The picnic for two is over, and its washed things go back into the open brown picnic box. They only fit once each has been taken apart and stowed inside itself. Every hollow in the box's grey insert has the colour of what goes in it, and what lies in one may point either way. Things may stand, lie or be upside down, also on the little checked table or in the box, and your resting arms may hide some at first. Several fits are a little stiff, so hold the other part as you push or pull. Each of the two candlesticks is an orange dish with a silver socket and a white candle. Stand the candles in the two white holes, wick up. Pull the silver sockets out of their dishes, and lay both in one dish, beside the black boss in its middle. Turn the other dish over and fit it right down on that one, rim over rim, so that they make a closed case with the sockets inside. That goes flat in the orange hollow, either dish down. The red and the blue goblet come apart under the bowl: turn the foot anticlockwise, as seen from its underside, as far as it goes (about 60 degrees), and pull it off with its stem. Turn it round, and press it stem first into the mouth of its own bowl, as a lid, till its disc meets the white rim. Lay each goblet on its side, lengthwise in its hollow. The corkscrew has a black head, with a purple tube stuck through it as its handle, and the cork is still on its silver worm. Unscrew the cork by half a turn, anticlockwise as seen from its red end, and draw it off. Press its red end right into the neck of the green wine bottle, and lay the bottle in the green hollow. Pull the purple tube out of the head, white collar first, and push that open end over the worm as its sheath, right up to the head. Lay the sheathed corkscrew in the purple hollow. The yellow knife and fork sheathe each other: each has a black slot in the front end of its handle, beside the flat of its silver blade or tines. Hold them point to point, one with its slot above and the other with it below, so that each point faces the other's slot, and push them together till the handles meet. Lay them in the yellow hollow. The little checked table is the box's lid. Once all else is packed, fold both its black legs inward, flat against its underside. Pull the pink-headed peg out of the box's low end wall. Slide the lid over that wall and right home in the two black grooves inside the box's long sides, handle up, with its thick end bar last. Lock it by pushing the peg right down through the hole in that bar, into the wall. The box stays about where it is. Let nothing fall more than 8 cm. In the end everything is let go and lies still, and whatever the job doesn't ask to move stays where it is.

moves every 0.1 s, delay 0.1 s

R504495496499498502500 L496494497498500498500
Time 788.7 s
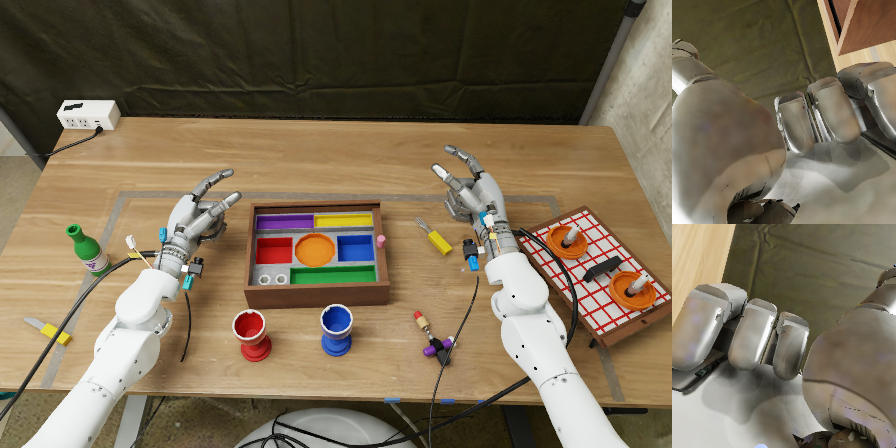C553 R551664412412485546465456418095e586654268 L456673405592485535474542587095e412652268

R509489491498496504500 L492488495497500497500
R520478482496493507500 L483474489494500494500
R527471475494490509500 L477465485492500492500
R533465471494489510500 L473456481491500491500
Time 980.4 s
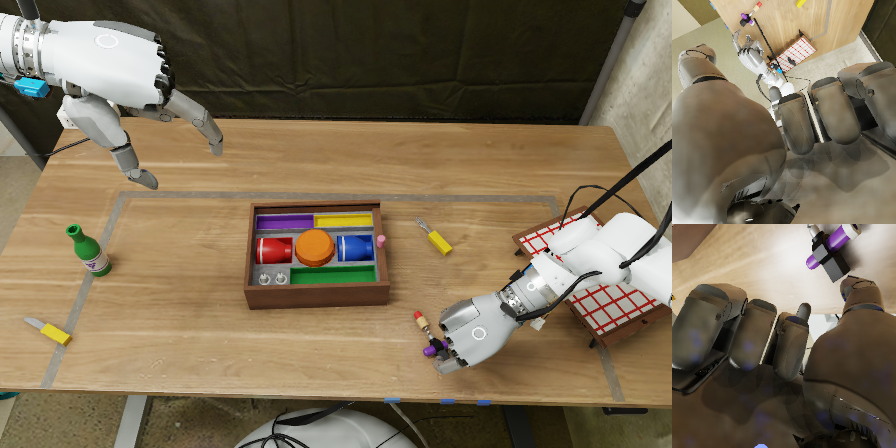C553 R554698334481593532594508533036e620602283 L459594350526597499588477541068e380590289

R505501501
R503500502
R501499502
R500499502
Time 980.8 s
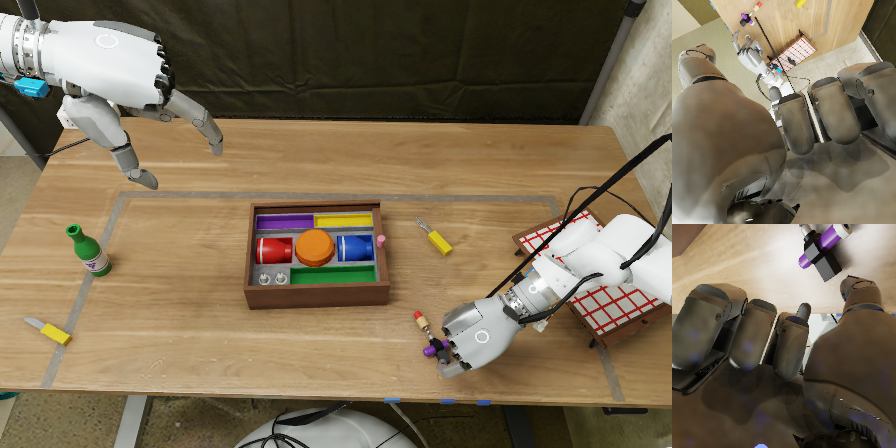C553 R555699333482593531594507534036e620600284 L459594350526597499588477541068e380590289

R500499502
R500499501
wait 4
R498510502500499500500
R496518503
R496516501
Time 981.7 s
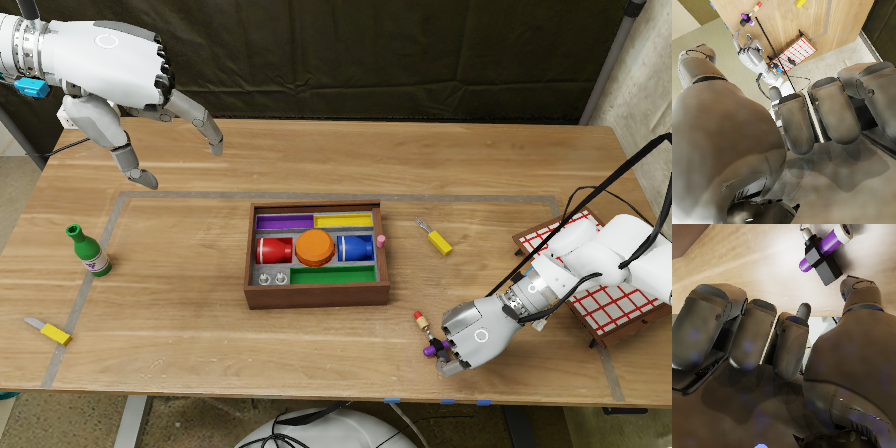C553 R555700334481593532594507534036e620600285 L459594350526597499588477541068e380590289

R497515500
R497515501500499500500
R497515501
R498510499e496497508
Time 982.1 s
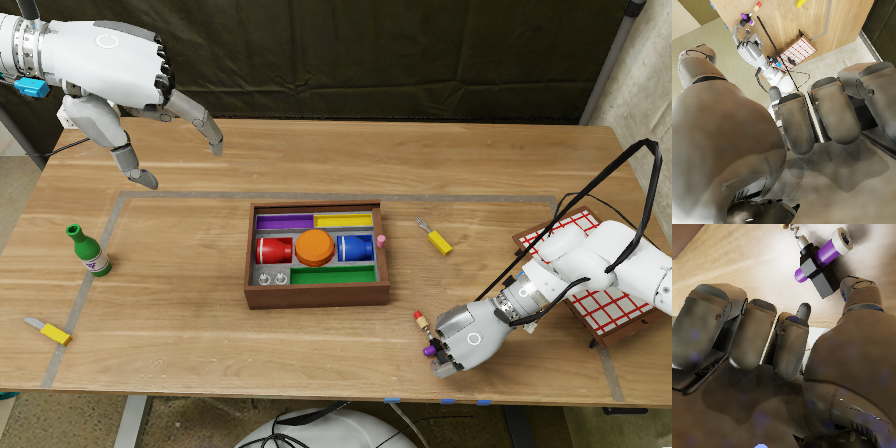C553 R553706336481593532593507535036e618603288 L459594350526597499588477541068e380590289

R499508500e497495508
R501506503
R500506505
R499507502
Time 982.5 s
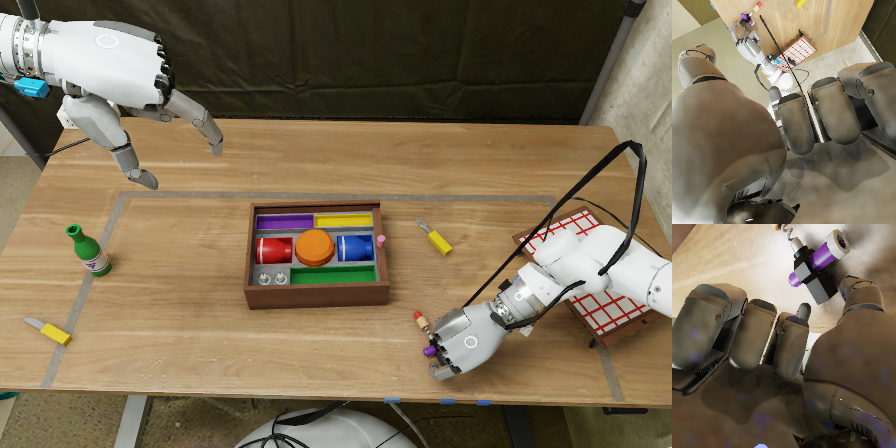C553 R553709335481593532593507536036e617602290 L459594350526597499588477541068e380590289

R498507501
R499508500
R499506500
R500504499e498497504
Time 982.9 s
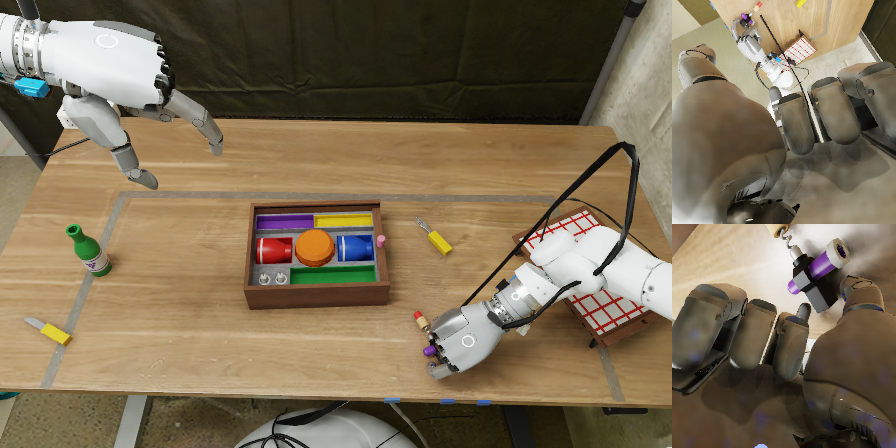C553 R553711337481593532593507536036e616603291 L459594350526597499588477541068e380590289

R499502498500500500465e499496503
R500500500500500499465
R500499501500499500491
R500499501500499500491
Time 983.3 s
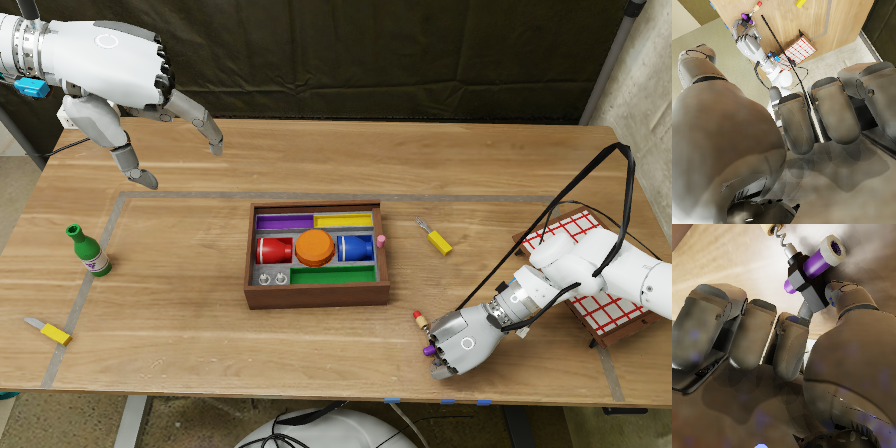C553 R553712336481593532593507536013e615603292 L459594350526597499588477541068e380590289

R500500500500500500491
R499501500
hold
hold
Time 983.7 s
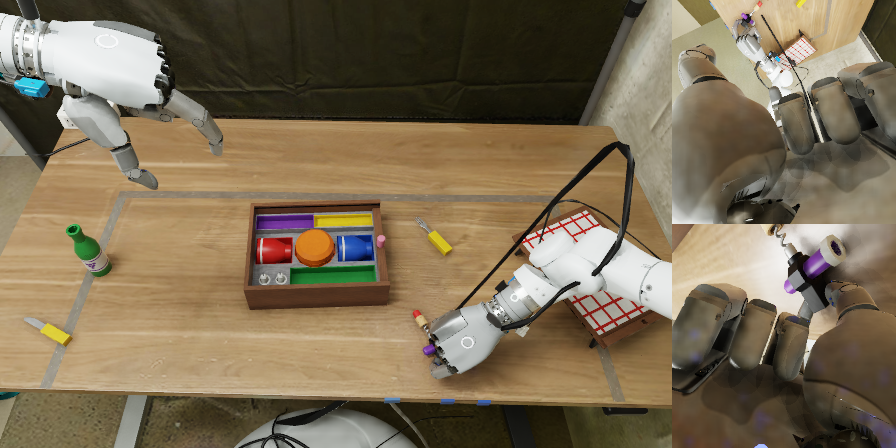C553 R553712336481593532593507536013e615603292 L459594350526597499588477541068e380590289

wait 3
R500495500 L502503502499498498500
R500490500 L504506504497497496500
R500482501 L507514507495494493496
R500477502 L509520511493491491500
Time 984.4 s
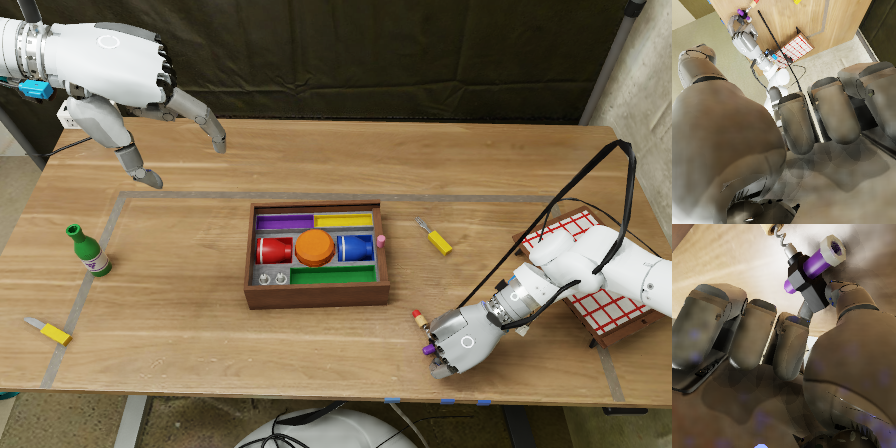C553 R552710336481593531593507536013e615602292 L460595351529596499587475543068e380591289

R498476505501502503491 L510525512491489490495
R496478506500504505491 L511527512490488489500
R494478509499508507491e505490495 L512528512490488488494
R490475511498510510491e505491495 L512529512490489488500e499524484
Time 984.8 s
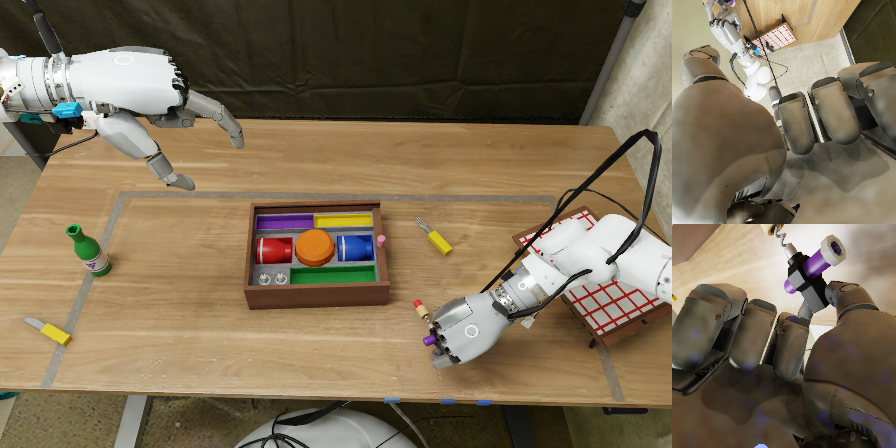C553 R550701337477592531594512532013e618599290 L465603357545589495573466560062e378596282

R490473515498512512491 L512530511490489488495e500526485
R489472516497514513491 L514528511490489487500
R488473516496514513491 L514529511490489488495
R488475515495514513491 L514529511490489488500
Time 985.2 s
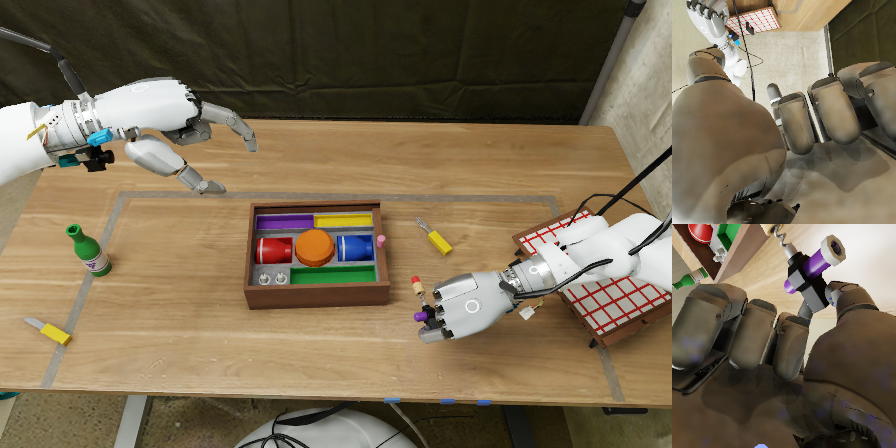C553 R545690343467589532594530515013e619597287 L469612363561579494556463575054e378604277

R488476514493514512491 L515528511491489488494
R489476514493514512491 L515528511491489488500e505528488
R488477514492513512491 L515528510490489488495e507531488
R488478513491513512491 L515527511490488487500
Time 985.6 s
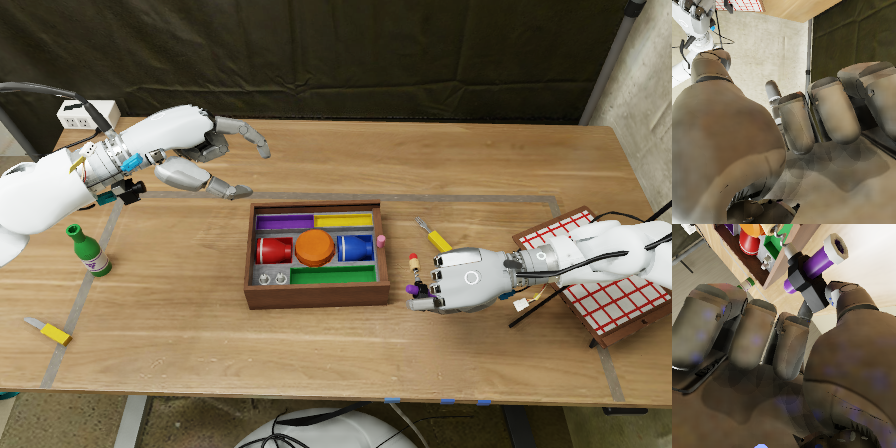C553 R539679349457585531588547493013e620597286 L475621369574567496536465586045e379612273

R488479513490512511491 L515527511490488487500
R487479512490512511491 L515527510490489487500
R487479513489512511491 L516527510491489487500
R487479511488511512491 L516527511491489487500
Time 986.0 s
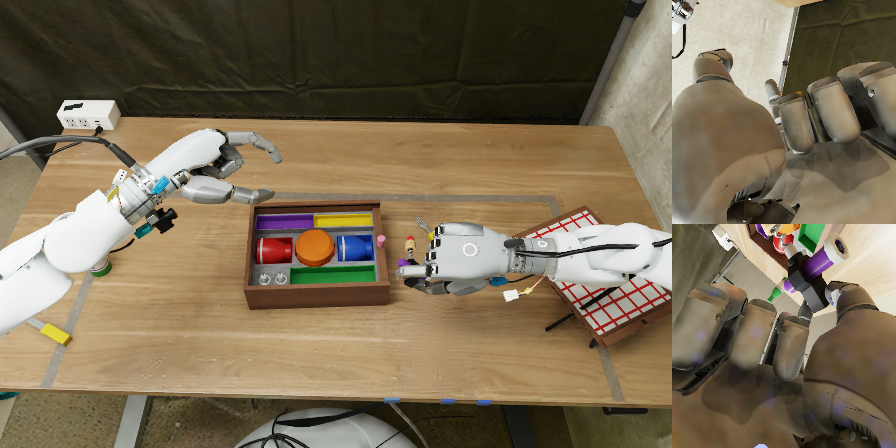C553 R533669355448581529576559471013e620598285 L479630375585553503515471595042e382622269

R487480511488510511491 L517527510490489487500
R486482511488510511491 L517526511490489487500
R485482511487509511491 L517524510491490488500
R485483509486508511491 L515523509492491489500
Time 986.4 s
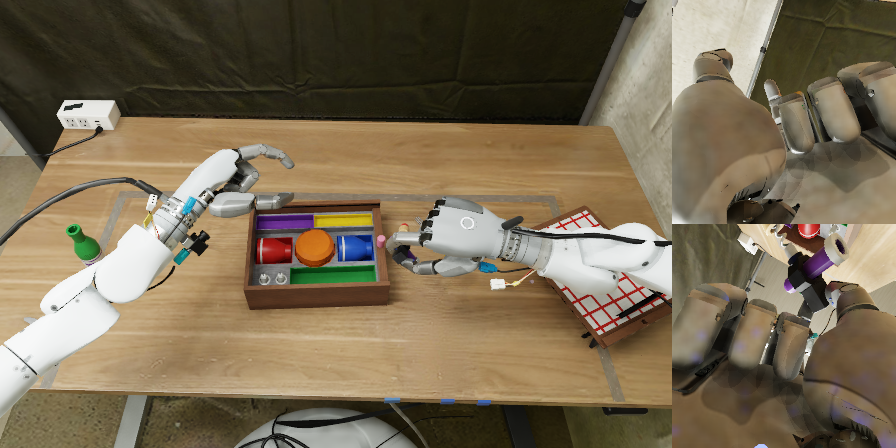C553 R528660360439576524559563450013e620599286 L485640381591539512495482598042e388632267

R485482510486507512491 L511518507494493492500
R485483509486507512491 L508513505495495494500
R485484509485506511491 L504506502498497497500
R485484509485506511491 L502504500
